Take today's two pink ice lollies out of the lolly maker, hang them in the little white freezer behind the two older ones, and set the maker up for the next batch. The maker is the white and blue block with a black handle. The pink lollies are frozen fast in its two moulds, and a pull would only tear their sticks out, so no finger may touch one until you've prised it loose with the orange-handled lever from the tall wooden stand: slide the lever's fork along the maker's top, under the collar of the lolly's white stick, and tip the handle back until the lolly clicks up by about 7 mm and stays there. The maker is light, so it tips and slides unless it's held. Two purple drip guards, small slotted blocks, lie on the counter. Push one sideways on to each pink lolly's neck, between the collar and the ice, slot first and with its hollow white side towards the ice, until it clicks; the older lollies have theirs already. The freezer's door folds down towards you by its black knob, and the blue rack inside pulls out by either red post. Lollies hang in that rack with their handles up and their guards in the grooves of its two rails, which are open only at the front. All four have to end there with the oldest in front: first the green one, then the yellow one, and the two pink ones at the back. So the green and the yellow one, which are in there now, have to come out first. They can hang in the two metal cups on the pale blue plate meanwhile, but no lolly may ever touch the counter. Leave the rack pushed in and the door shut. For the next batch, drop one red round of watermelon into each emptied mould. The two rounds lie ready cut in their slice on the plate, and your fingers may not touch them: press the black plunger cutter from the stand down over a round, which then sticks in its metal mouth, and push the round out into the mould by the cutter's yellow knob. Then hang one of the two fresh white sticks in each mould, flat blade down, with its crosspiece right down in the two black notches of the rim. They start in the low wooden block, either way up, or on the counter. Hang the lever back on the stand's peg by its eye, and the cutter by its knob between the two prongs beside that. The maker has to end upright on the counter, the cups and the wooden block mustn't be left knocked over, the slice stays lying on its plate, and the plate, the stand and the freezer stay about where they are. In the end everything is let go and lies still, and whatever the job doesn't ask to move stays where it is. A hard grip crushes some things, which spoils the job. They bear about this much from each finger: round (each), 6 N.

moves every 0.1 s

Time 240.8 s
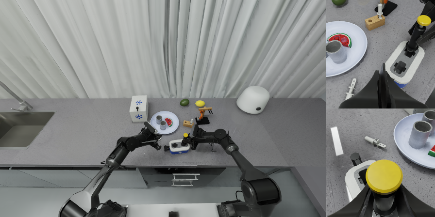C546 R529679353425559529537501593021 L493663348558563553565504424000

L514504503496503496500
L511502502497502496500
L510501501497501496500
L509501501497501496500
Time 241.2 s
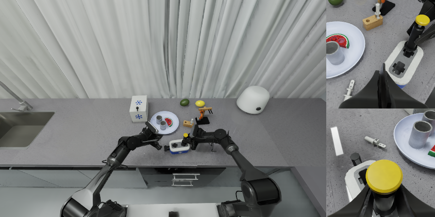C546 R529679353425559529537501593021 L494663348559563551563504423000

L509501501497500496500
L508501502497500496500
L507500502497500497500
L504499502
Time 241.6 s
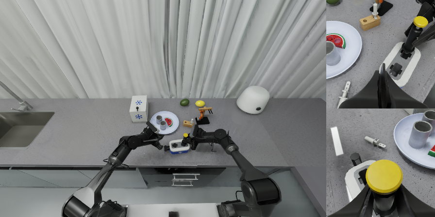C546 R529679353425559529537501593021 L496664348560563550563501423000

L502498501
hold
hold
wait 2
R499501499 L509499500500503500500
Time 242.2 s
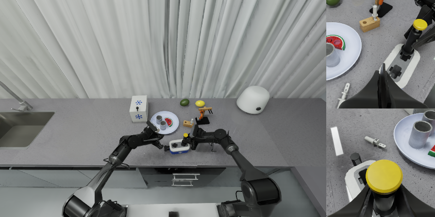C546 R529679353425559529537501593021 L496663348561562550563500422000

R499502498500498500490 L517498500500506499500
R499502499 L530495500501511499500
R499501499 L538493499501515499500
L532493498501513500500
